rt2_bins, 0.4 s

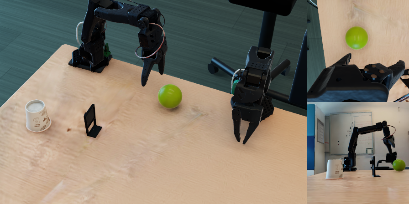R 68 239 94, 4 18 -98, 100 -8 3, 84. Camera 997 596 933, -68 -27 -68, -37 93 0

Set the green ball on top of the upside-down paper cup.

0 117 138 122 133 131 121 67
